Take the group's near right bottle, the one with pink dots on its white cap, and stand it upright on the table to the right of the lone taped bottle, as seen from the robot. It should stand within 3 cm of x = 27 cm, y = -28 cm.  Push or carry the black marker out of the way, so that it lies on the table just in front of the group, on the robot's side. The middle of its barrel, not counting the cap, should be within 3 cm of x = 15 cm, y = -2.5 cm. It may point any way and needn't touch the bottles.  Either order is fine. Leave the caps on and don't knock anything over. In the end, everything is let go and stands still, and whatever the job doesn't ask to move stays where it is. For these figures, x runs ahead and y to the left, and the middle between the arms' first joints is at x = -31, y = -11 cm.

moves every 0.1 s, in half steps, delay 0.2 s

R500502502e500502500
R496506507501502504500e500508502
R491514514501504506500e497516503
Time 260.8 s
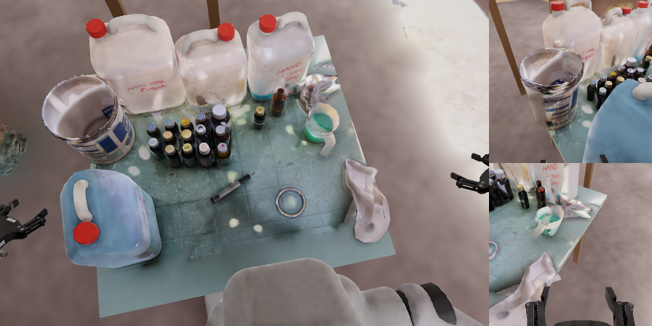C572 R634700315449557564577498564070e633670200 L371697287526557578595500468070e405681176

R485520521502506511500e497524505
R478526528503508515500e494530507
R471532533503508517500e494538511
R461536539502508519500e493544515
R451538547501510523500e490550520
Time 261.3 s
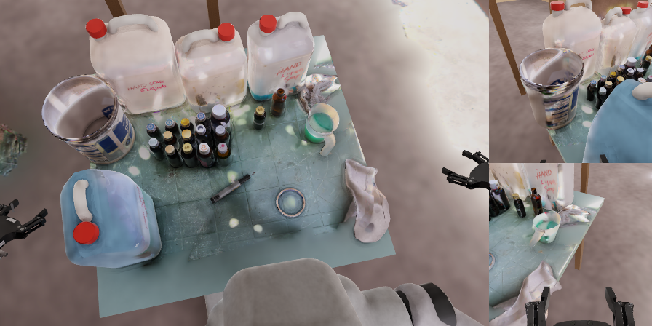C572 R631705319448552567580504560070e632675202 L371697287526557578595500468070e405681176

R440542553501510525500e489554524
R428544558500508527500e487556530
R413544561499506526500e486558538
R400542565497504526500e483560543
R384536565497500526500e481560551
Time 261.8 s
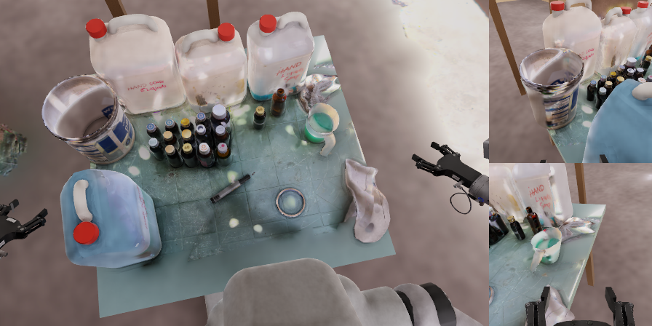C572 R617717332445542572583520552070e630687208 L371697287526557578595500468070e405681176

R369530566495498523500e480558557
R356524563493496521500e476554562
R342516559494492519500e475550570
R332508550492488517500e474544576
R323500542491486512500e472538582
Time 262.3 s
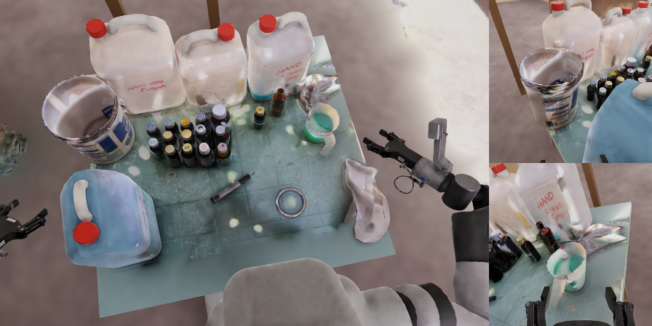C572 R587727348438535570578539549070e625701221 L371697287526557578595500468070e405681176

R322490532492482507500e472532584
R320486519495480503500e469524587
R325480508497478497500e469516587
R330480492498476491500e469508589
R340476484501476488500e469500589
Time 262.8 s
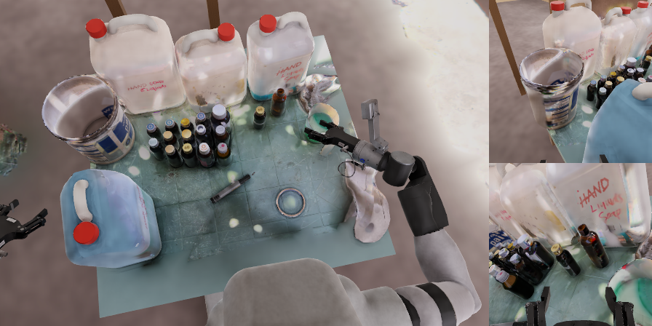C572 R544729355428537558569548554070e618709240 L371697287526557578595500468070e405681176

R352480475501476484500e469494587
R368482468504476480500e472486584
R385484465507476479500e473480580
R404490463509478477500e474476574
R422494465512480474500e477472569
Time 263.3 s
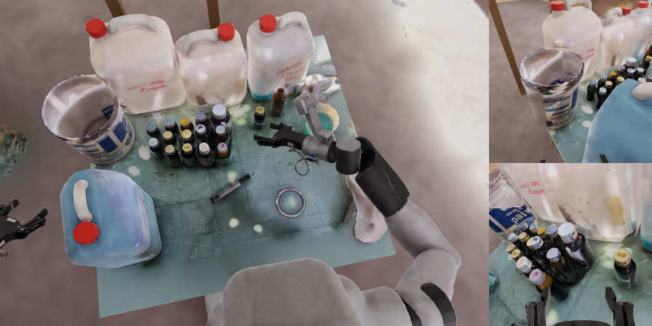C572 R508727349425549543564539566070e611708261 L371697287526557578595500468070e405681176

R436498466512482474500e478468563
R449498471512484474500e480466557
R462500476514486474500e483466552
R474500480515488477500e485468544
R483502484512490480500e488470536
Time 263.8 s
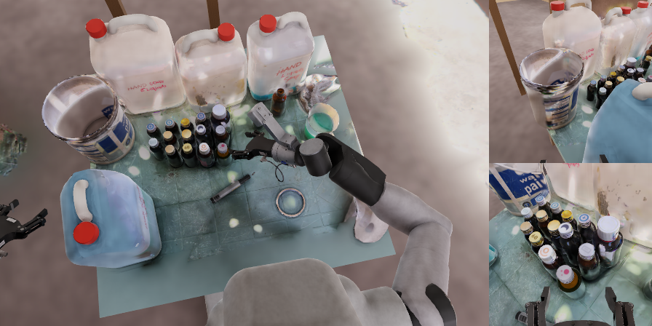C572 R491729340433564537559516579070e606701277 L371697287526557578595500468070e405681176

R488504489510492482500e489474530
R493502494509494486500e491478525
R493500494506494489500e492484517
R497500497503496495500e496490509
Re499496504
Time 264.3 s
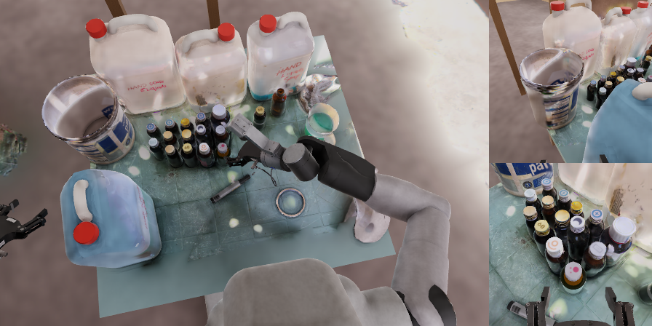C572 R489730338440570539556502583070e603695284 L371697287526557578595500468070e405681176

hold
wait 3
R491514506500500498491
R479528512500500498491
R466540513500500500484
R461546518500500502489
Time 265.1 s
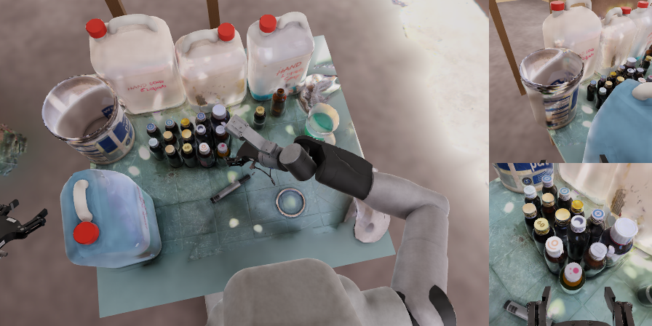C572 R488732339441571539555499583066e601694285 L371697287526557578595500468070e405681176

R466540513498500500493e470500514
R475530511e477496513
R481516512
R486514509
R491508504500498502460
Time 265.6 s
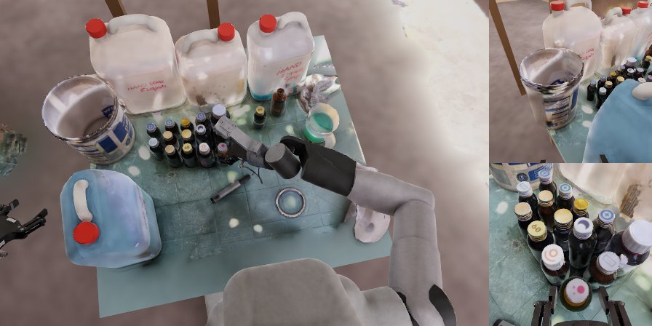C572 R481741342441571539555500583053e595696288 L371697287526557578595500468070e405681176

R496502499500498502460
R500500500502500500460
R500502498500500498472
R500502498500500500472
R500502498500500500472
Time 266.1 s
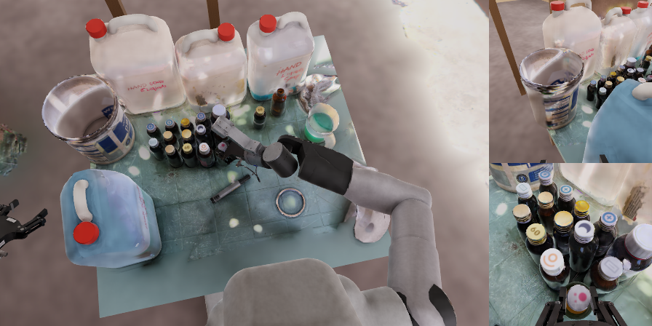C572 R479742343440570539555500584028e594696289 L371697287526557578595500468070e405681176

R503488497
R505476495
R507462497
R508456502
R507462506
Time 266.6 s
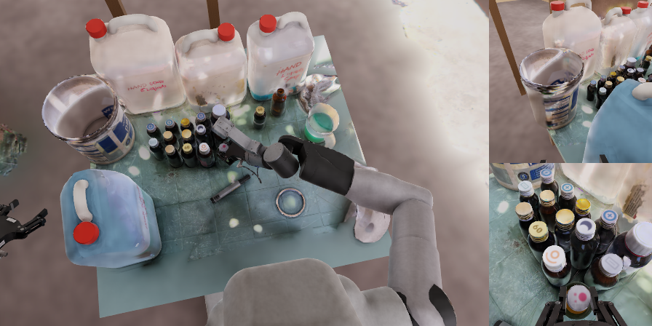C572 R480741342441571538554500584028e594695289 L371697287526557578595500468070e405681176

R505470505
R501482504
R499488504
R499492504
R499492504
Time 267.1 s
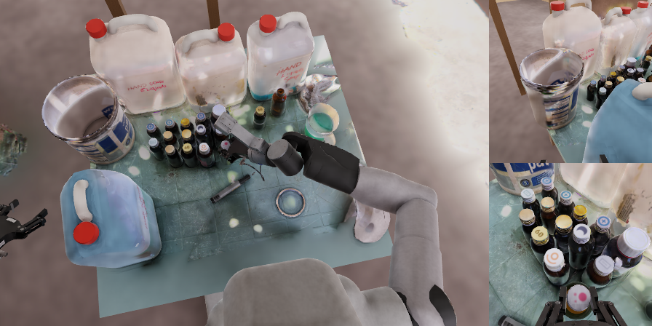C572 R482735342441571538555500584028e596694289 L371697287526557578595500468070e405681176

R497492503
R497492503
R498492502
R498494502
hold
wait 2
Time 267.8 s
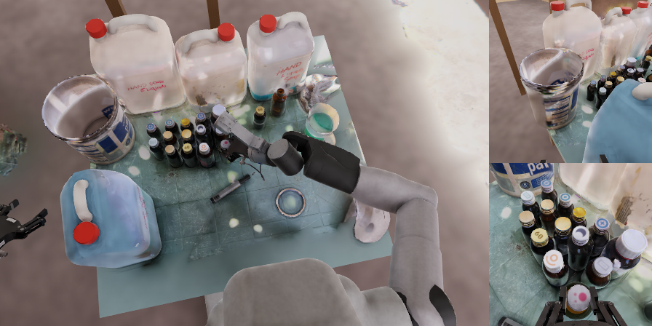C572 R482734342441570539555500584028e596694289 L371697287526557578595500468070e405681176

hold
R518500504500504500490
R533500509500506500490
R562504517498510500490
R581506521498512500490
R601506534500516500490
R608506539500518500490
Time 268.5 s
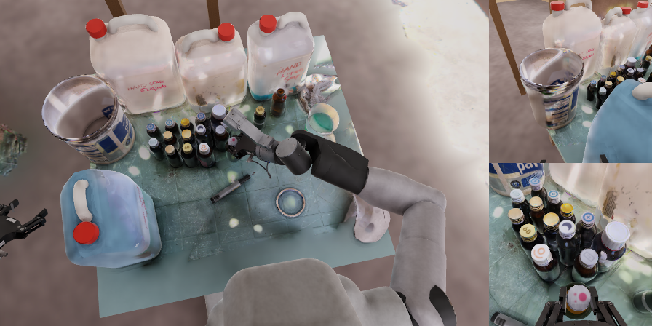C572 R490733345442570542559500581028e601693287 L371697287526557578595500468070e405681176

R610508552498518498490
R602508560498518498490
R589508570500518498490
R578508574500516500490
R563508569500514500490
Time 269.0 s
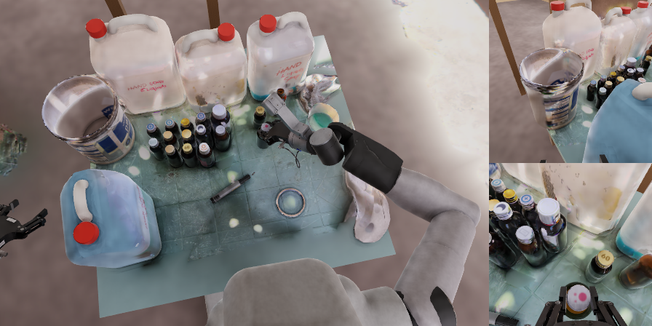C572 R514734358449570550570500571028e614688281 L371697287526557578595500468070e405681176

R554504565500516498490
R534518540500508500490
R518530522
R509534506
R504530499
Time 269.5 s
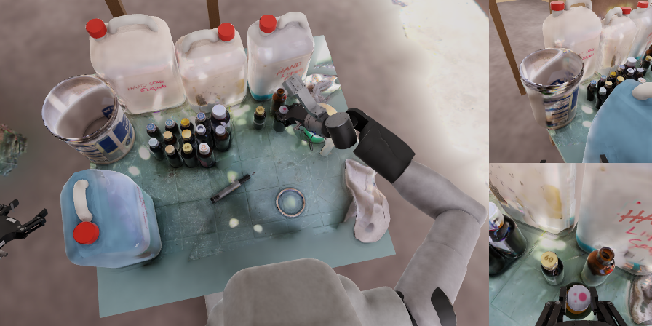C572 R526737372454570555577500564028e615686281 L371697287526557578595500468070e405681176

R499522496
R501520496
R501514496498500498525
R501510494498500498525
R501508496498500500522
